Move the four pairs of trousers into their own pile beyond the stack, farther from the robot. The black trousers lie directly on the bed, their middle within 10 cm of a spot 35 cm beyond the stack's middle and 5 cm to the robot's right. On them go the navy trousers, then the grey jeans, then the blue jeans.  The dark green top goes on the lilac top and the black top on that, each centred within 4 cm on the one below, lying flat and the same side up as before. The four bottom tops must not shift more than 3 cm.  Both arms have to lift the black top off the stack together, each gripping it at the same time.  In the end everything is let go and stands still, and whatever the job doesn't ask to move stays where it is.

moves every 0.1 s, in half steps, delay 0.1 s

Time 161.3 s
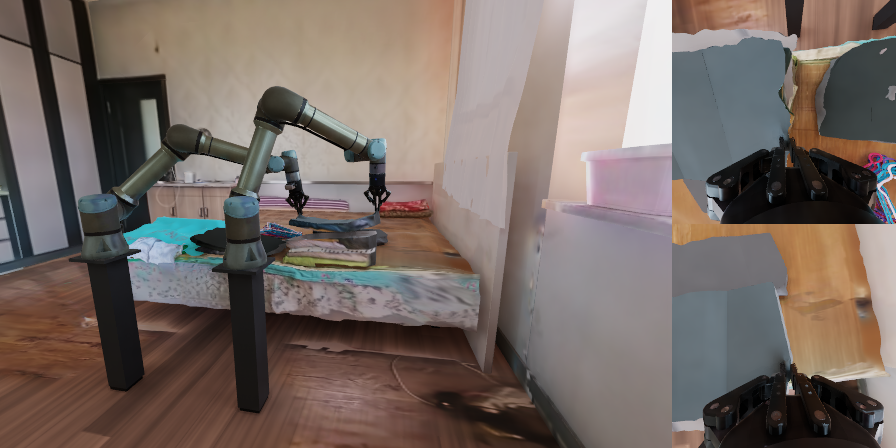C510 R555541588505599514595499470011 L456552626515599508403513522011

R507502521 L504504517
R507502521 L504504517499498496490
R508502523500498500490 L507504519
R510502531 L506504525499498494490
R512502530 L506504525500498494490
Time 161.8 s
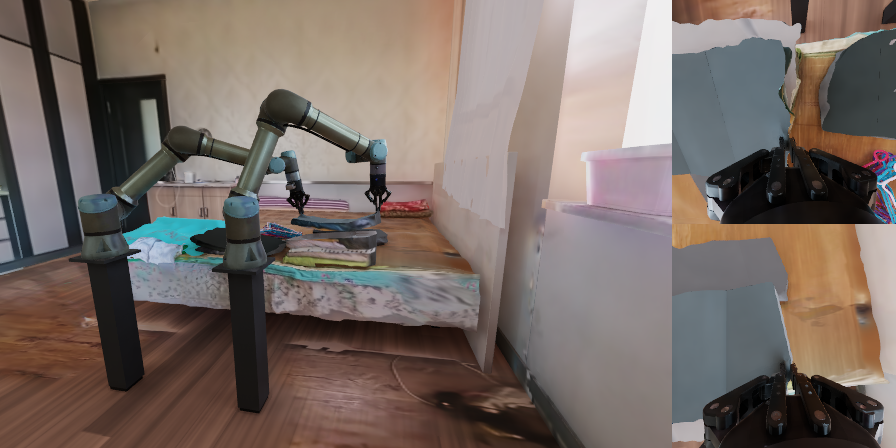C510 R557542595506599514596498472011 L458552631520598508404518521011

R510504531500498500490 L506504525500496494490
R510504531 L506506525501496496490
R510504531502496500490 L506504525499496496490
R510504531 L507502527500498494490
R507502519 L504504517
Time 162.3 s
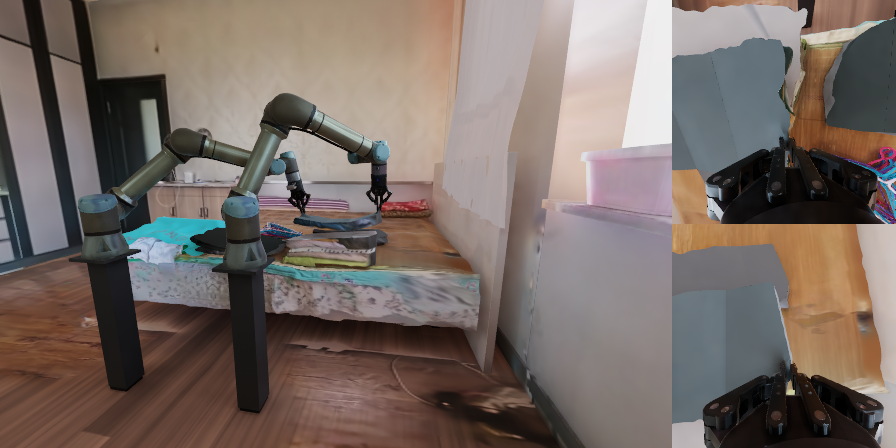C510 R559542602506599515597498474011 L459552636524597509404522519011

R507502521 L504504517501498496490
R508502523500498498490 L505506519
R510502532 L506506525499498494490
R510502531 L506504525499498494490
R510504531 L506504525500498494490
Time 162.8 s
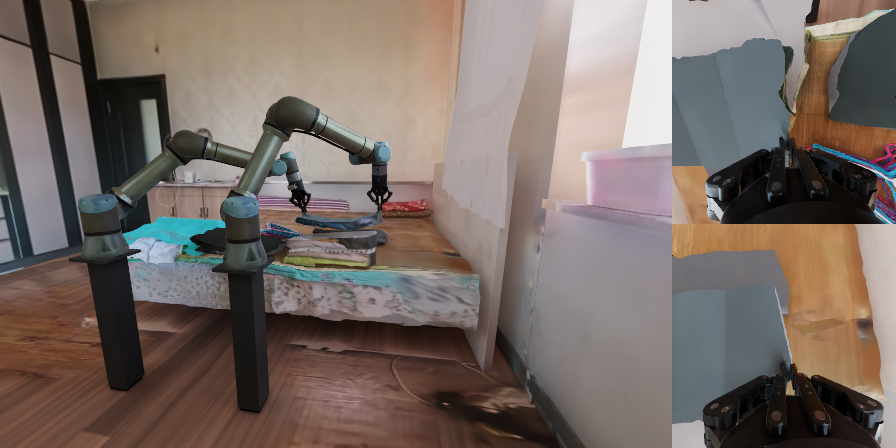C510 R561543607507599515597497475011 L461551640528596509405526517011

R510504531500498500490 L508506525501498496490
R510504531 L508504525500498494490
R510502531500496500490 L506504525499496494490
R507502519 L504502517
R507502521 L504504517499498496490
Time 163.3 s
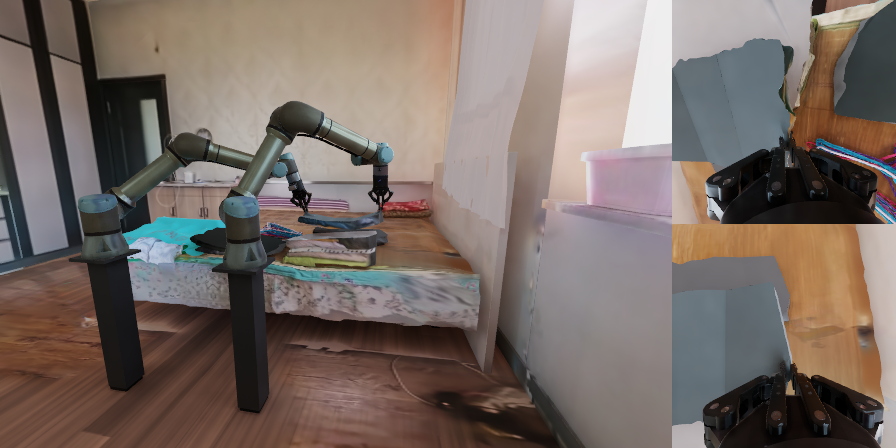C510 R563543614507599516597497477011 L462552645531595510406530515011

R508504523 L505504521501498496490
R510504532500498498490 L507504527500498494490
R510504531 L508502525500498494490
R510504531501498498490 L506504525500498494490
R510504531 L506504525500498494490
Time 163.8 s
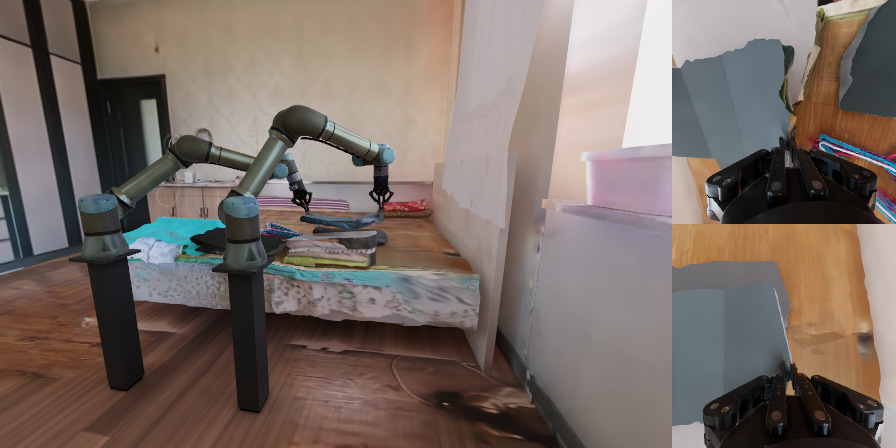C510 R565544620508598516597496478011 L464551650535593511407534514011

R510502531502498500490 L508504525500498494490
R510502532 L508504525499498494490
R505502521 L506504517
R505504521500498500490 L504504517500498498490
R508502523 L505504519501498496490
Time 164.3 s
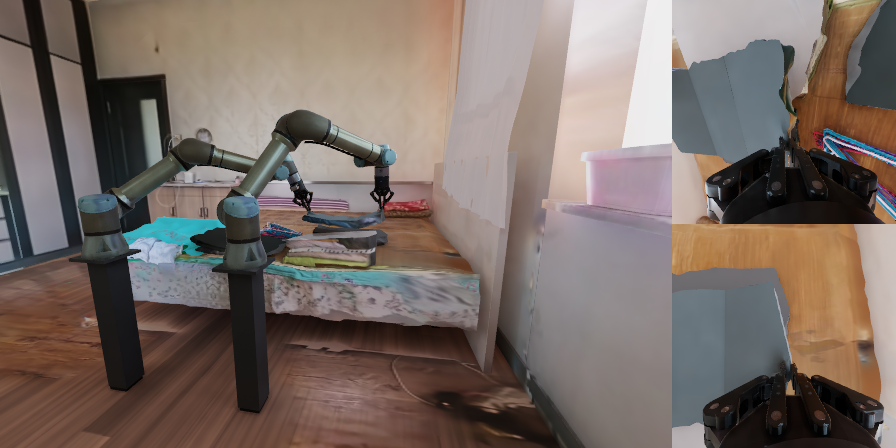C510 R567544626508598517598496479011 L465551654539592511408537513011

R510504531500496500490 L506504525500496494490
R510504531 L507504527500496494490
R510504531 L506504525500496494490
R510504531500498498490 L507504527
R509504529 L506502525499498494490
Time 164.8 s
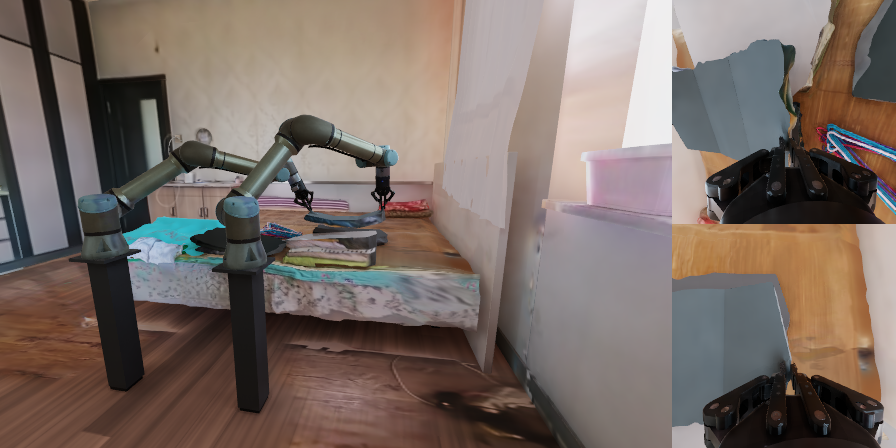C510 R570545634508598517598495481011 L467551660543589513410542511011

R510504531 L508504525499498494490
R505502521 L504504517
R505504521500498500490 L504504517501498496490
R508504523 L505504519
R510504531500496500490 L506504525500498494490
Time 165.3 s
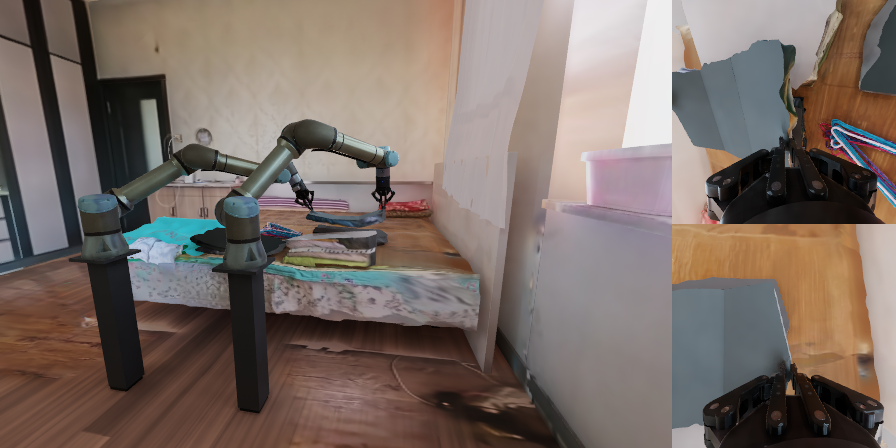C510 R571545639508598517598495482011 L468551664546588513411545510011

R510504531 L508504525500498494490
R508504531502498500490 L508504525500496494490
R508504531502498500490 L509504527499496496490
R508504531 L506504525499496494490
R510504531500498498490 L506504525499498494490
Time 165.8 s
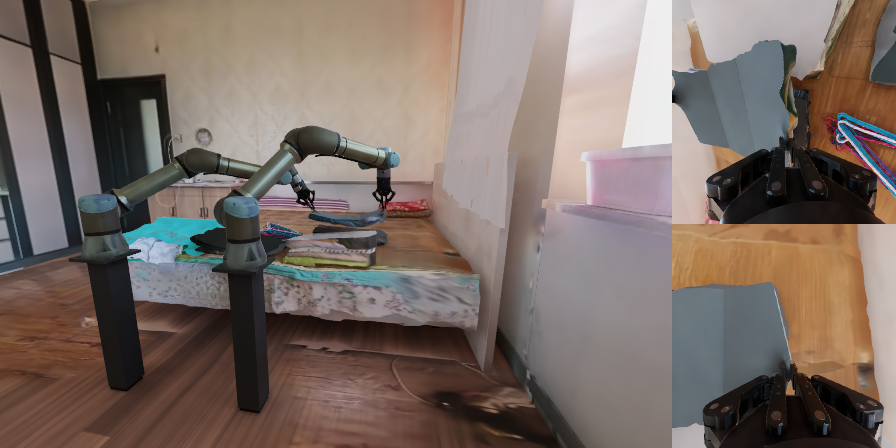C510 R574546647508598518599494484011 L470551670550585514414550508011

R507504519 L504504517
R507506519 L504508517501498496490
R508508523500498500490 L505510519
R510510531 L506512525500498494490
R509510529 L506512525499498494490
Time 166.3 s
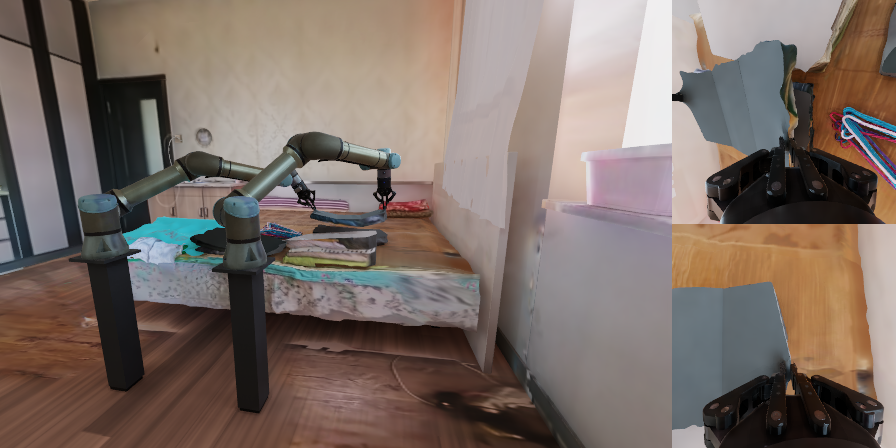C510 R575547652509598518599494485011 L472552674553584515415552507011

R507512529500496500490 L506510525500498494490
R507512529 L508510523500496494490
R509512529 L506512523
R509510529 L506510525499498494490
R508518525 L506516523
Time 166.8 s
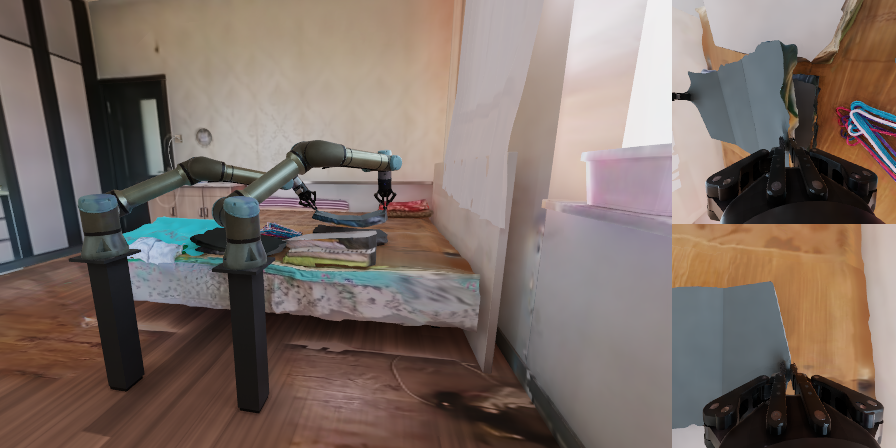C510 R578549658509598519599494487011 L473553679556581516418556505011

R505524521500498500490 L504524517499498496490
R504530517 L503530514
R507528519 L504528516501498496490
R507528519 L502530518
R505528519500498498490 L502526516501498496490
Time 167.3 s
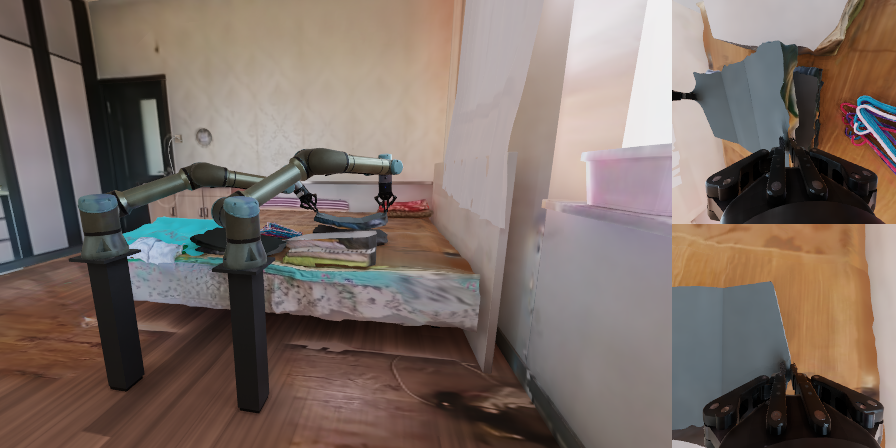C510 R579555663509598519599493488011 L474558683559579517419559505011

R504528517 L504528516
R506526517 L504526516499498496490
R505526511 L501528512
R503526503 L498526507
R504524501 L497526503
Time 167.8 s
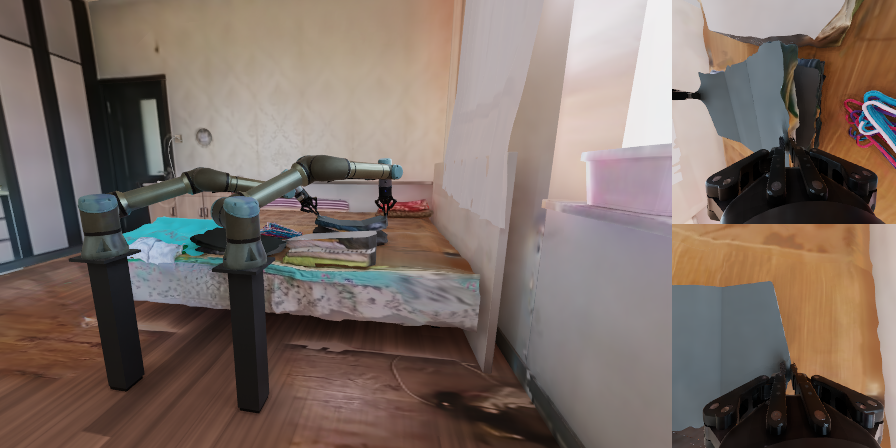C510 R580560666510598519599492488011 L475562685560578517421561504011

R504524499 L497526503
R504522499 L497524503
R504518499 L497522503
R504518499 L497518503
R503518497 L497520503
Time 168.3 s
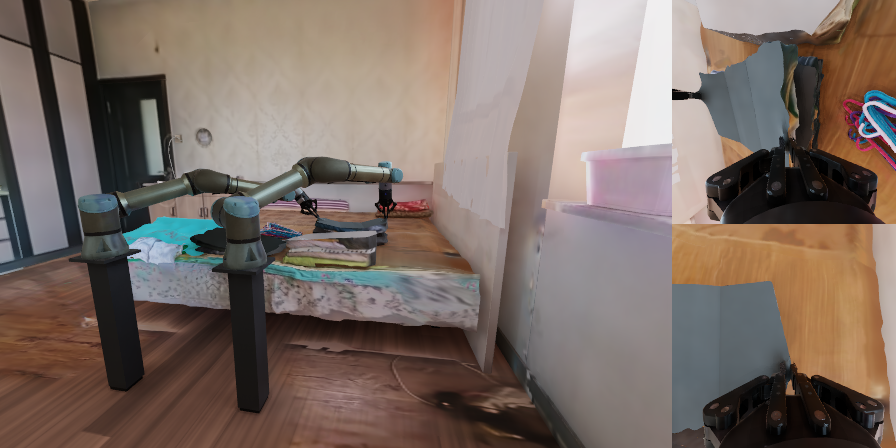C510 R581564667510598519599492488011 L475566685560578517421561504011

R501516498 L497520503
R501516498 L496518501
R502514500 L498514500
R501516498 L498516500
R501512498 L499512502
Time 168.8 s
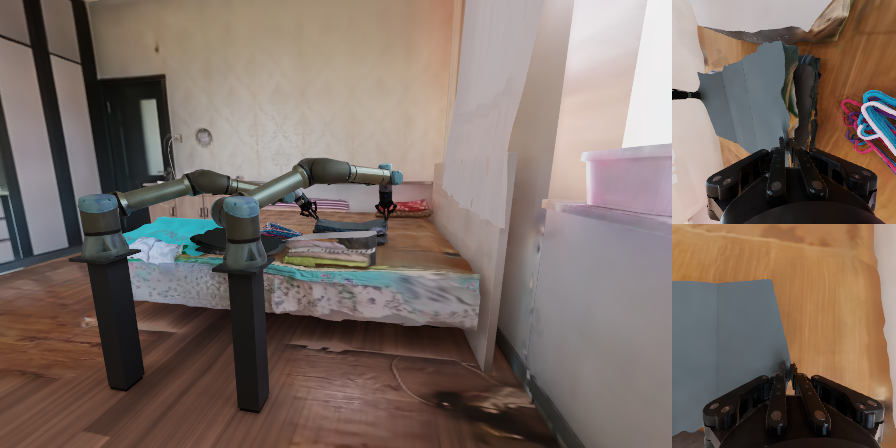C510 R581567667510598519599492488011 L474569686560578517420561504011

R500510498 L499512502
R500510500 L498510500
R500512500 L500510500
R500512500 L498512500
R500508498 L500510502
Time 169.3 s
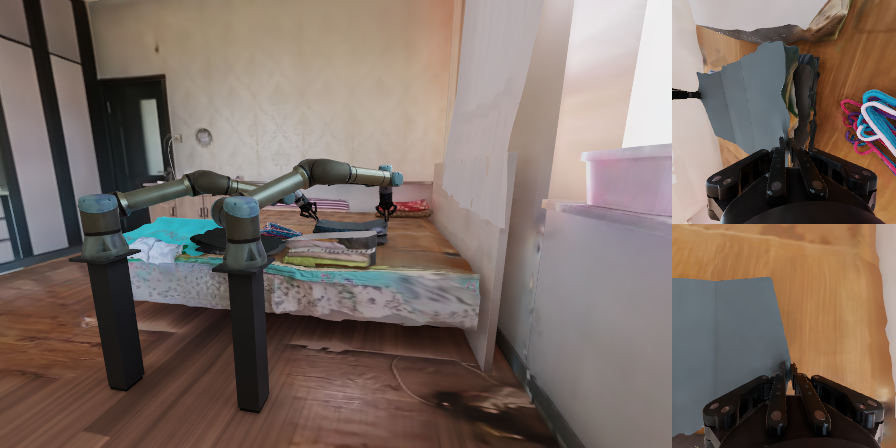C510 R581568667510598519599492488011 L474570686560578517421561504010

R500508498 L498512500
R500510498 L498512500
R502508500 L498510500
R502508500 L500506502
R500510498 L500508502
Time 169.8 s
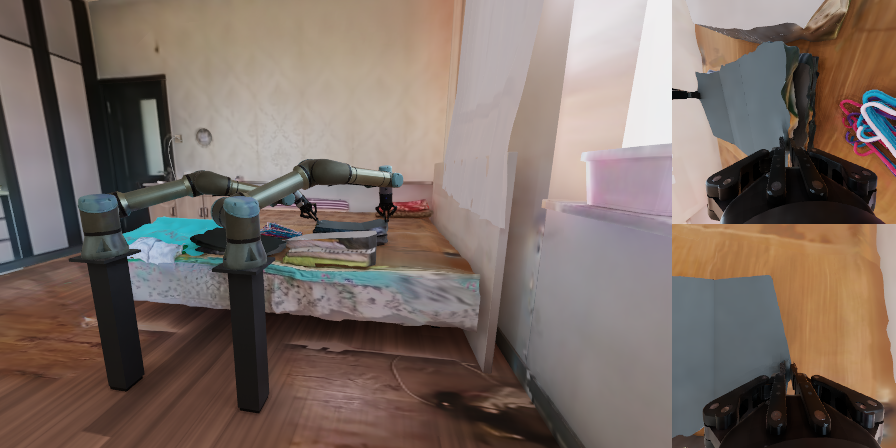C510 R582570667510598519599492488011 L474571686560578517421561504010

R500508498 L498510500
R500510498 L498510500
L498510500
R500506498 L500504500
R500506498 L500506500
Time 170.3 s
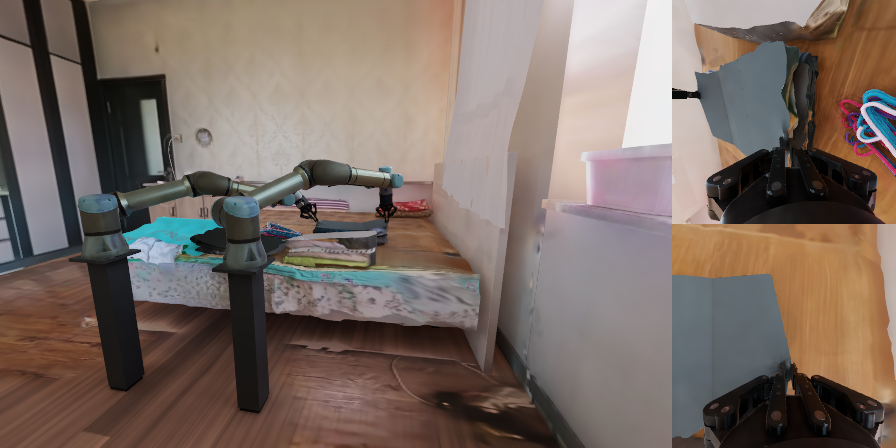C510 R582570667510598519599492488011 L474572686560578517421561504010

R500506498 L500506500
L500504500
hold
R498498500500498500514 L500498500500500498517
R498494500500498500514 L500494500500500498517
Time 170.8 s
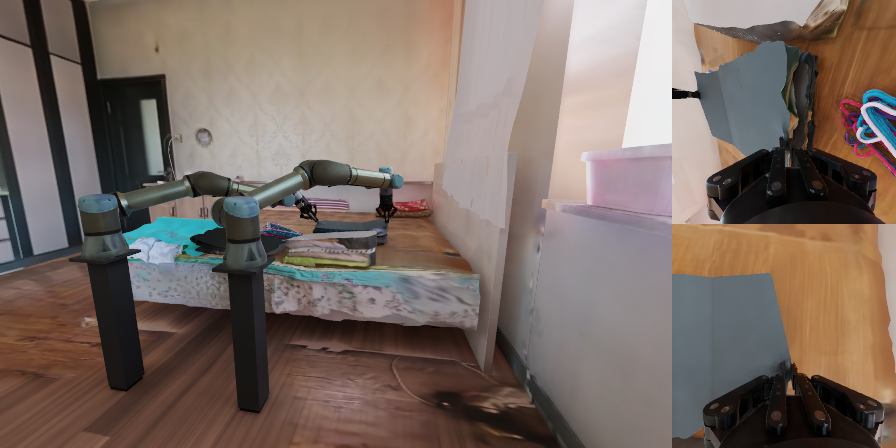C510 R582571667510598519599492489016 L474572686561578517421561504015

R497454497500502500530 L493464498500498498525
R497410495502506500521 L485434498500498500514
R487380491502516500518 L481408497500502508518
R475384490504524501506 L481408499498504517510
R454396481502528501500 L471414493499506521509
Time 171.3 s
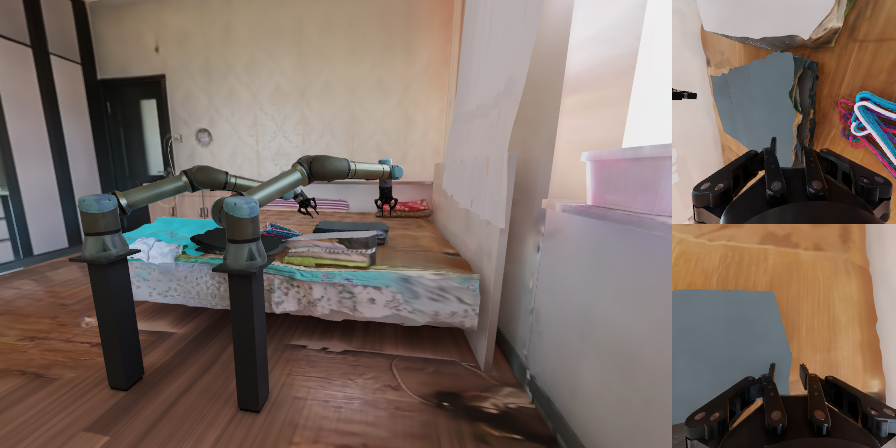C510 R578553665510598519597494478043 L470559685555582515417556504045

R438404476502526500500 L459420485499504519500
R431408472502524500500 L450426480498506517500
R430408474504524499500 L445428479498504517500
R457438484504516499500 L466454488499504511500
R482468494502506500500 L484476496
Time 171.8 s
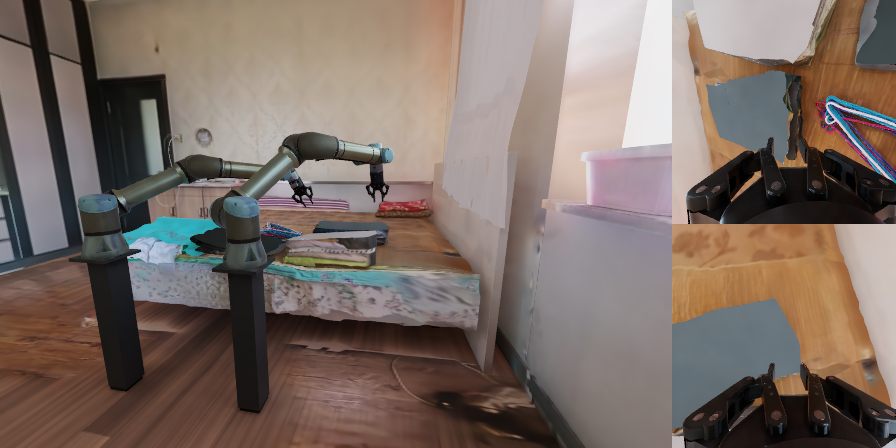C510 R565536659513597518592495462043 L461545681546588512411545506045

R502494501 L500496502
hold
hold
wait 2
L494500501
L482500502501500504500
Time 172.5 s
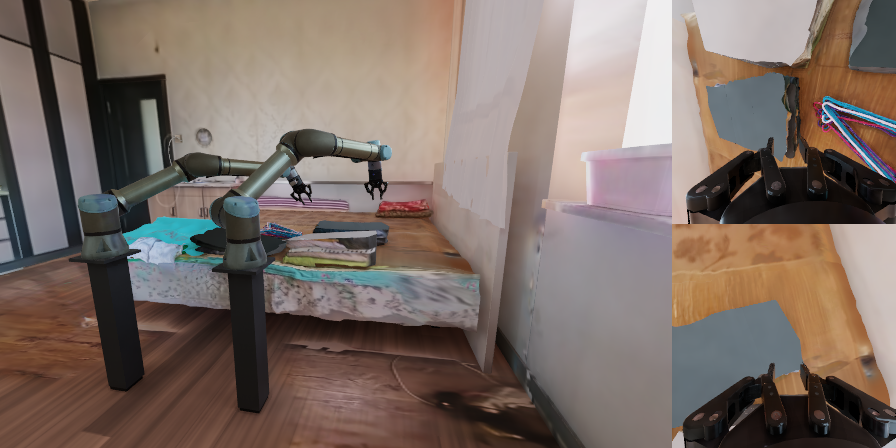C510 R565535659513597518592495462043 L461545681546588512411545506045

L466498502501500506500
L445490502502500508500
L425492498500500510500
L406492497501502514500
L390494490502502516500
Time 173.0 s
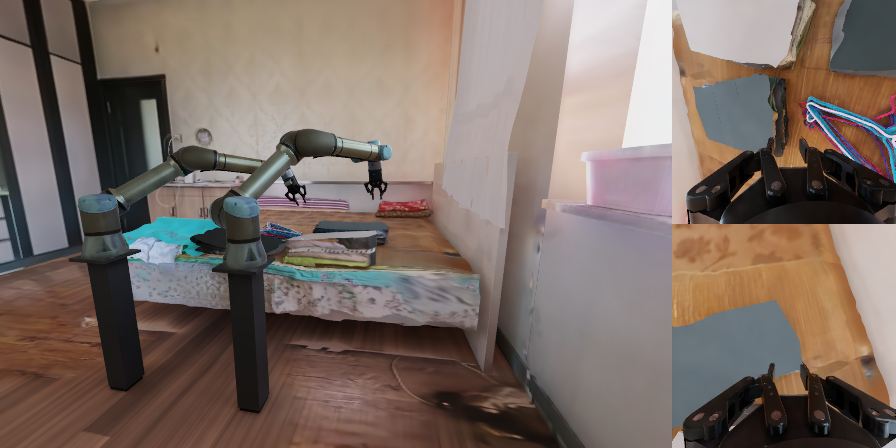C510 R565535659513597518592495462043 L447546681539591512408538507045

L372496485500504516500
L357498474501504518500
L343500467499504519500
L332504456499504521500
L321508446499504521500
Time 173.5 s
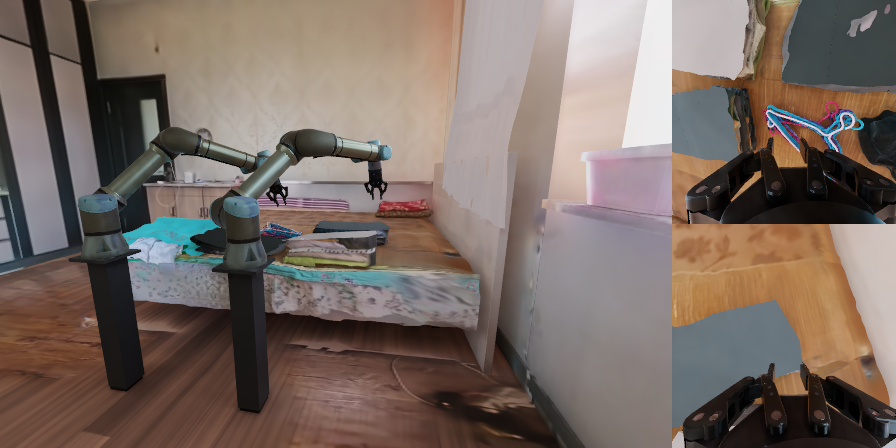C510 R565535659513597518592495462043 L414547675524596510403523509045

L314512433499506521500
L310516426497506521500
L310520418495506522500
L315522410495506520500
L320524407496506517500
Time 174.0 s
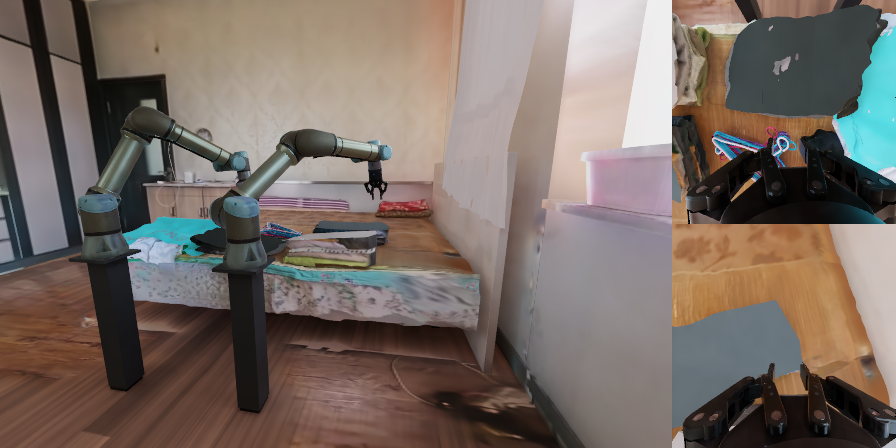C510 R565535659513597518592495462043 L370552657507600506401506514045

L330526407496506516500
L344528411496506516500
L361526415495506514500
L382522424497506511500
L403518436496504509500
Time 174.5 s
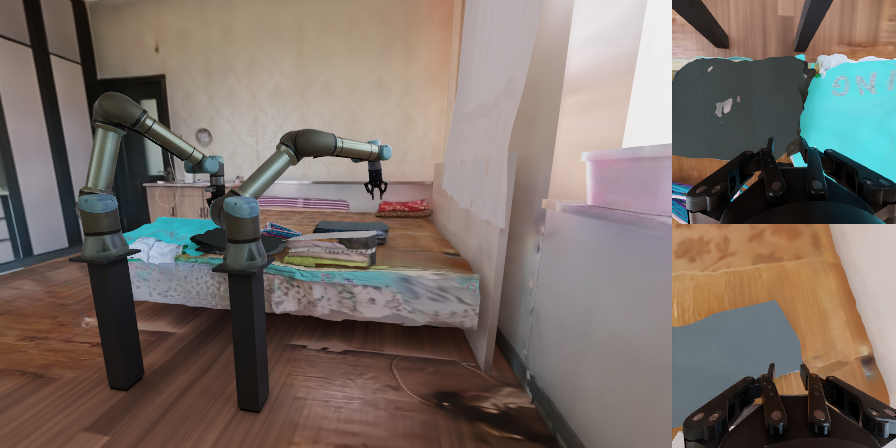C510 R565535660513597518592495462043 L335559636495600502402495519045

L431514454498502507500
L458508471
L483502488
L496500499
hold
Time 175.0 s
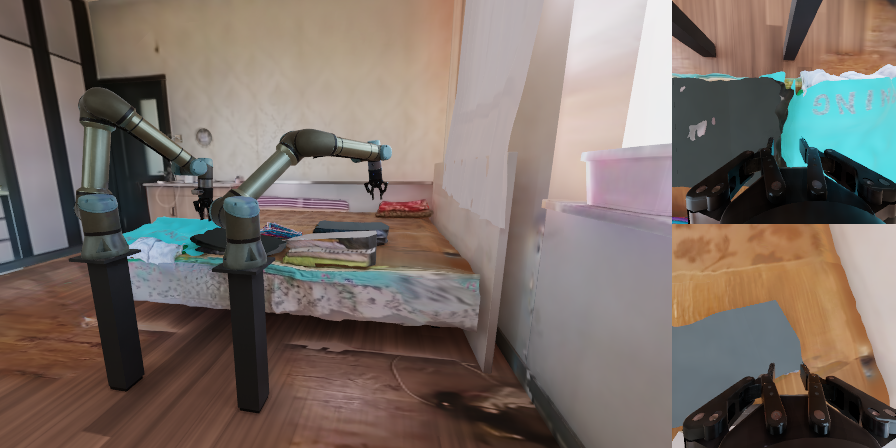C510 R565535660513597518592495462043 L325561630492600501402492519045

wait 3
R494502501
R479506505
R456516513500502500500
R431522519
R407530523498504500500
R384538521
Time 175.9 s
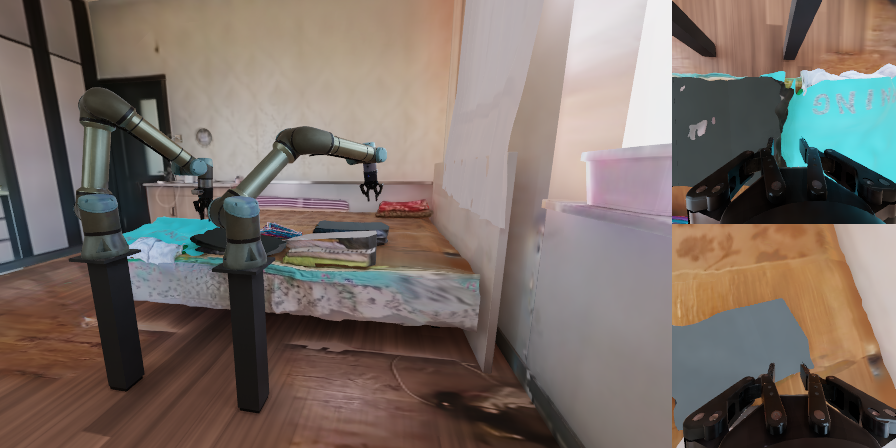C510 R554539662513598518592495461043 L325561630492600501402492519045

R365544520498506500500
R348550509
R331554501500506500500
R317558486500504500500
R307560472500506500500
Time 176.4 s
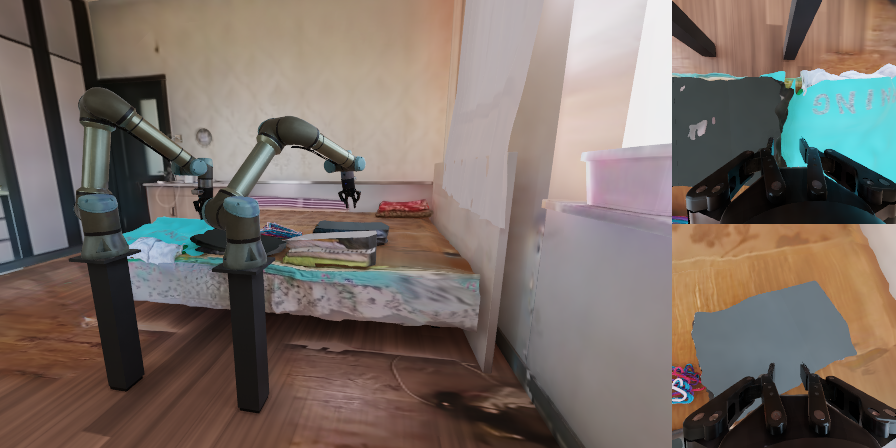C510 R518551664513598517590495458043 L325561630492600501402492519045

R303560457500506500500
R301560439500506500500
R303560422500506500500
R309558406500506500500
R316556392502506500500
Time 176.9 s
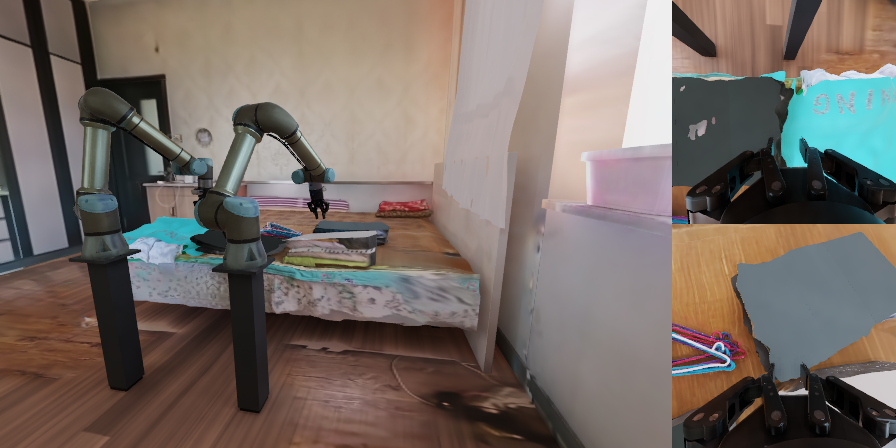C510 R473566649514598516588495453043 L325561630492600501402492519045

R330550382502506500500
R343546376
R362542376500504500500
R381536377502504500500
R398530383
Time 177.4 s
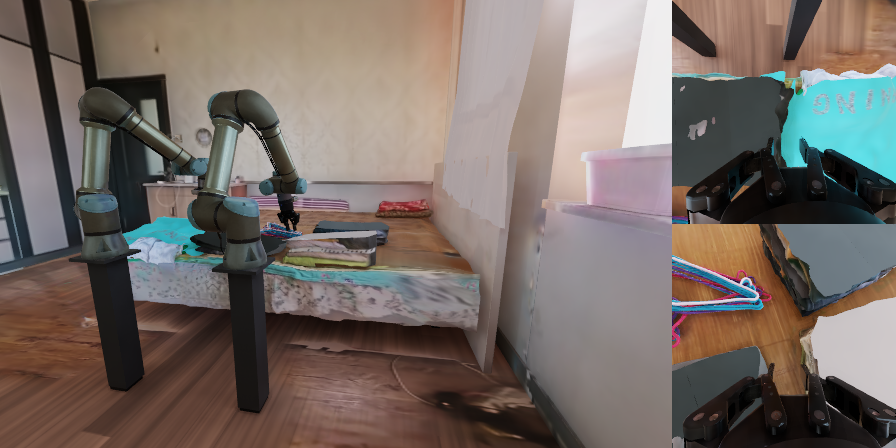C510 R438576621515598516586495450043 L325561630492600501402492519045

R416524395502504500500
R435520413
R455514435
R473508459
R489504482
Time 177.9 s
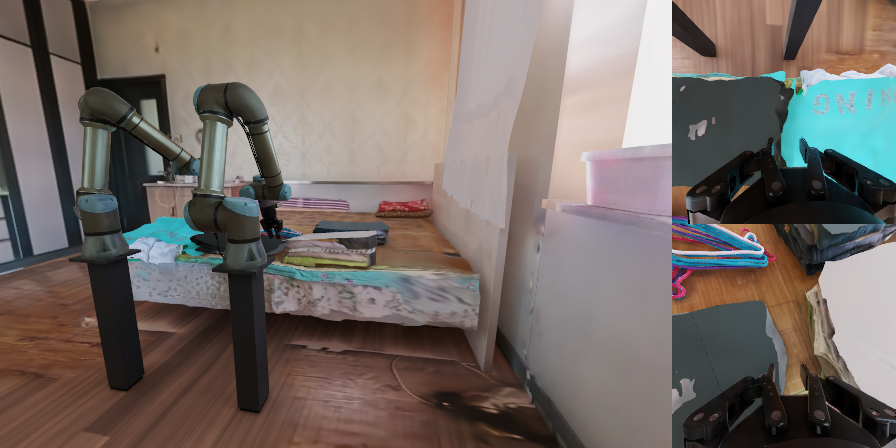C510 R424580603515597517586496448043 L325561630492600501402492519045

R497500495
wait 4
R500504498
R500506500 L500502500
R500506500500502500500 L500502500500502500500
R500506500 L500504500
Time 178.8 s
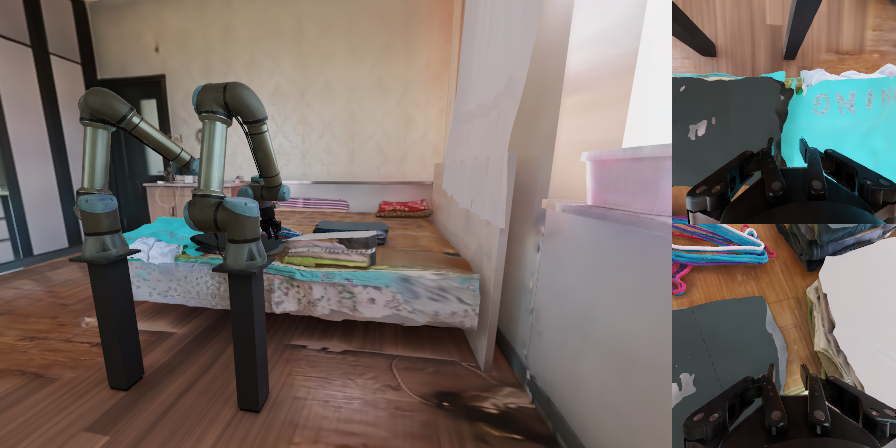C510 R424581602515597517585496448043 L325561630492600502402492520045

R500506500 L500504500
R500508500 L500504500
R500508500 L500504500
R502506500 L498506500
R502506500 L498506500
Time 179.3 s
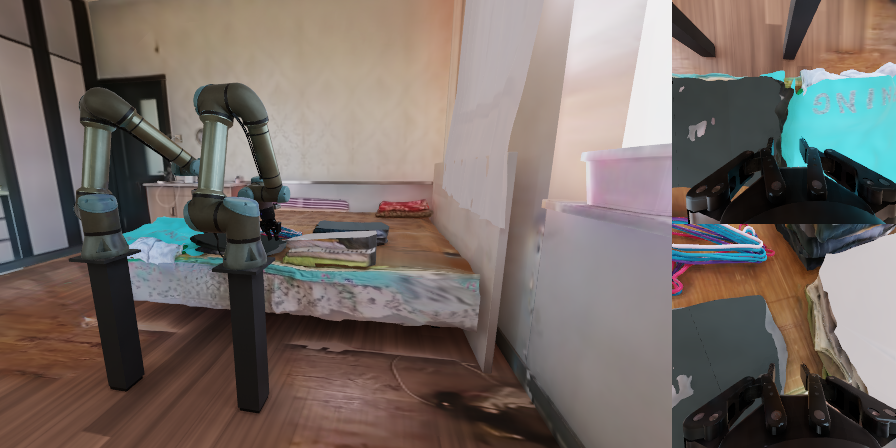C510 R424582602515597517585496448043 L325562630492600502402492520045

R502506500 L498504500
R500508500 L500504502
R500508500 L500504502
R500508500 L500504502
R500506500 L500502500
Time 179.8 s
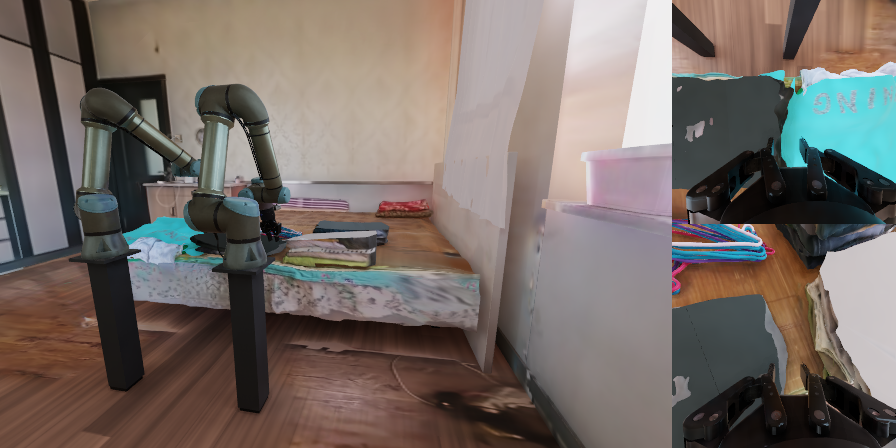C510 R424583602515597517585496448043 L325563630492600501402492520045

R500506500 L500504500
R502506500 L500504500
R502508500 L500504502
R502508500500502500500 L500504502
R500508500 L500504502
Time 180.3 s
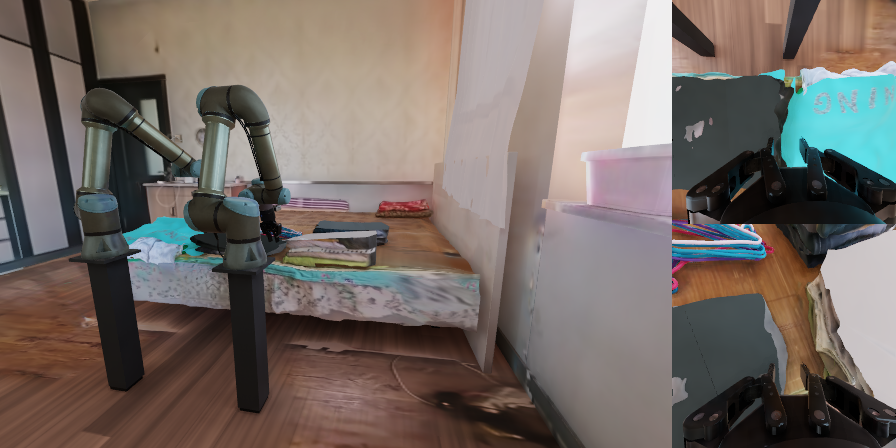C510 R424585603515597517585496448043 L325564631492600501402492520045

R500506500 L500504500
R500506500 L500504500500502500500
R500508500 L498504500
R500508500
R500508500 L499504502
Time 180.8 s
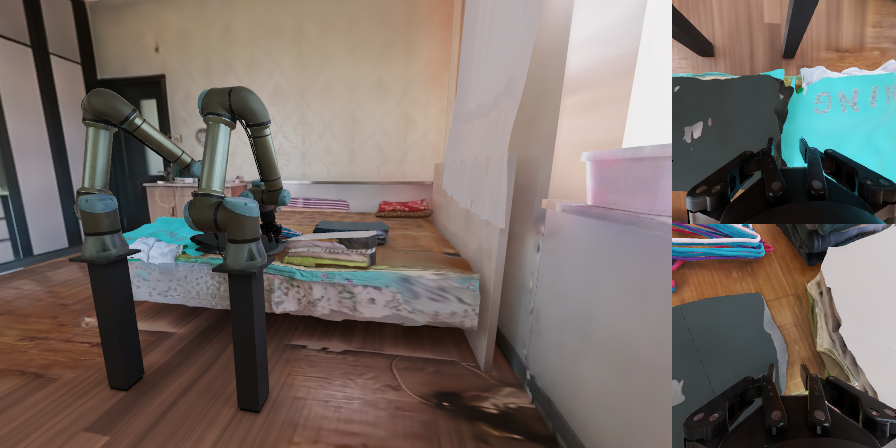C510 R424586603515597517585496447043 L325564631492600502403492521045

R502506500 L500504500
R502506500 L500504500
R502506500 L500504500
R500508500 L500504502
R500508500 L500504500
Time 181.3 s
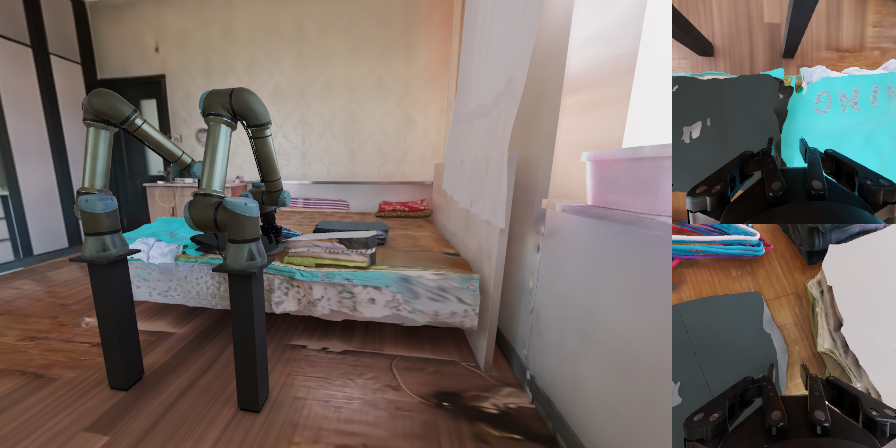C510 R425587603516597517585496447043 L325565631492600502403492521045

R500508498 L500504500
R500506498
R500506500 L500504502
R502506500 L500504500
R502508500500502500500 L498504500
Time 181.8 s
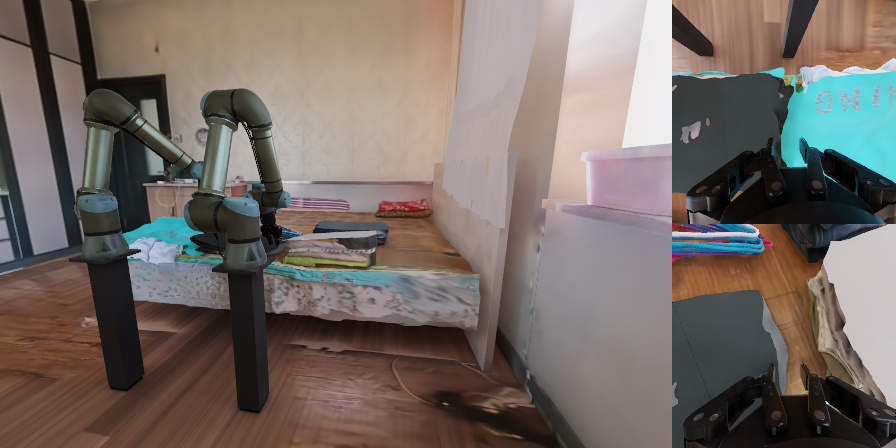C510 R425588603515597517585496447043 L325566631492600502403492521045

R502508501 L498504500
R500508500 L499504502500502500500
R500506500 L500504502
hold
R500506500 L500504500
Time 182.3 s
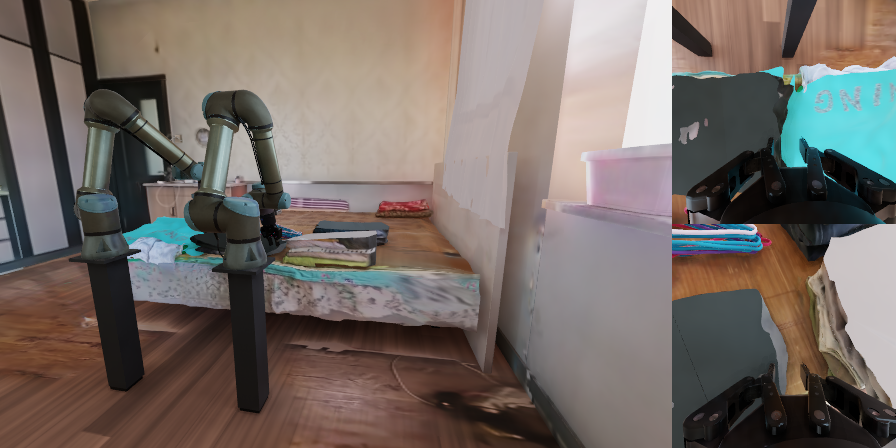C510 R425589603516597517584496446043 L325567631492600502403492522045

R500506500 L500504500
R500508502 L500506500
R502506501 L500506500
R502506501 L500506500
R502506501 L498506499
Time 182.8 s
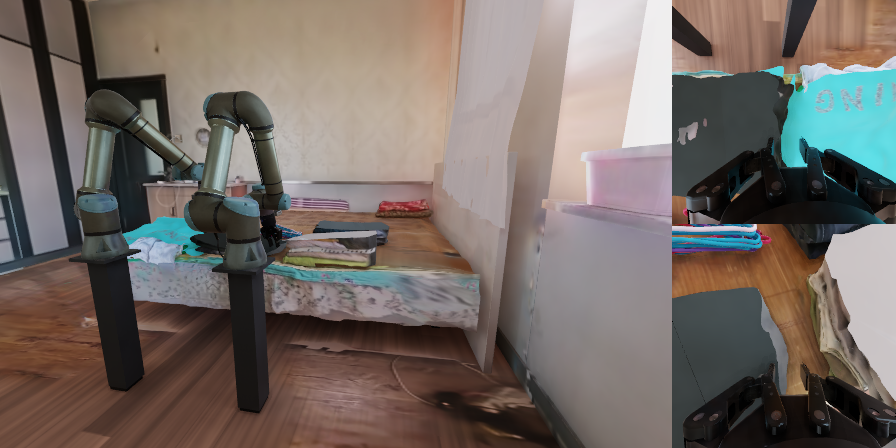C510 R425591603516597517584496446043 L325568631492600502403492522045

R500506502 L498506500
R500506502 L498506500
R500506502 L500506500
R502506501 L500506500
R502506501 L500506500
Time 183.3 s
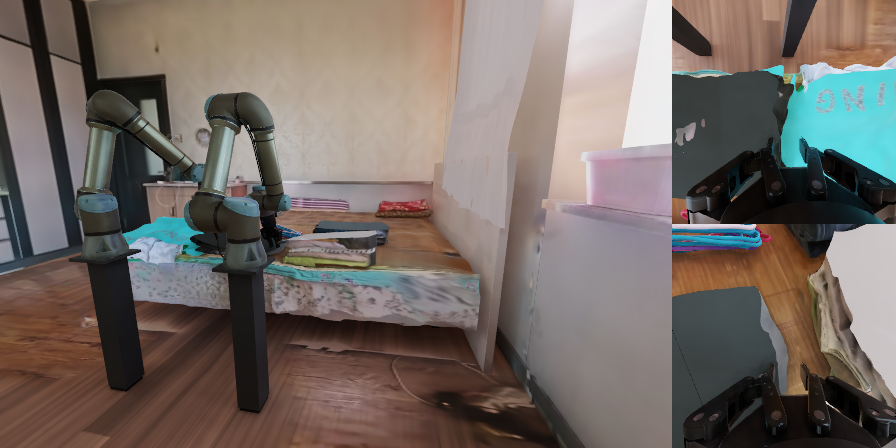C510 R425592603516597517584496446043 L325569631492600502403492522045

R502506501 L500506500
R500508502 L500506500
R500506502 L500506500
R500504502
R502504501 L500504498
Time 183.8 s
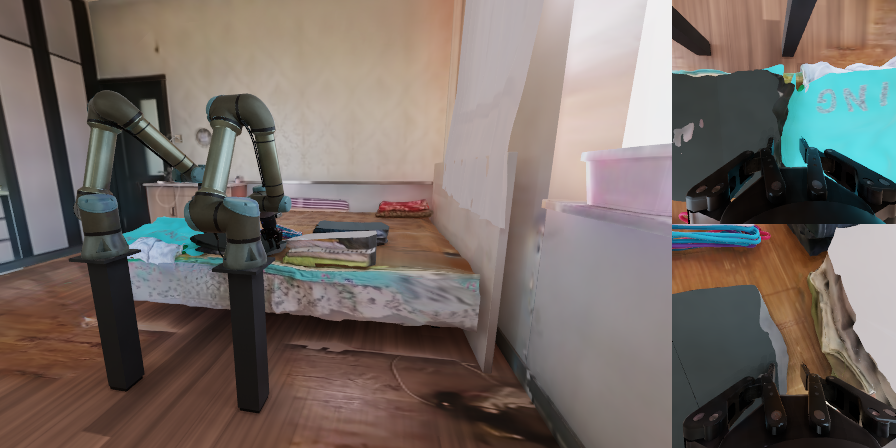C510 R425593603516597517584496446043 L325570631492600502403492522045

R502506501 L500504498
R502506501 L500506500
R500504502 L500506500
R500504502 L500506500
R500504502 L498506500
